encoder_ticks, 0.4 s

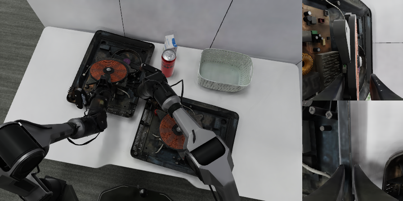R joints 42 142 -122 5 56 44, 412 83 53, 19 30 -93, -6 -95 -31, 9. L joints -27 106 -40 -55 -46 -55, 414 212 111, 89 15 -44, 45 -8 89, 29. Camera 98 -27 859, 34 7 -94, 20 -98 0
2521,3665,660,2106,2685,2552,9,1742,3260,1595,1423,1530,1422,29

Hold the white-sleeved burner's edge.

2521,3665,662,2101,2690,2554,3,1758,3246,1591,1398,1607,1402,68
